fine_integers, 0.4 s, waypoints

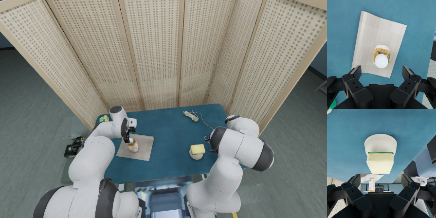R 348 -389 138, 0 79 -61, -100 1 0, 85. L 441 221 244, 1 0 -100, -100 0 -1, 85. Camera -50 -19 1123, 64 -4 -77, -10 -100 -3
34771,-38868,13817,-16707,16838,8207,8473,44140,22113,24427,-22147,22216,-46,8475

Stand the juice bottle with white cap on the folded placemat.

done
